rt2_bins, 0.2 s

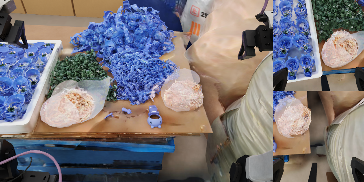R 273 -349 302, 46 1 -89, 2 -100 0, 90. L 277 347 296, 45 -2 -89, -3 -100 1, 90. Camera -184 -30 588, 72 1 -70, 5 -100 3

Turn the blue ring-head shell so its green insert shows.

0 129 132 127 128 128 128 15 128 128 128 128 128 128 0
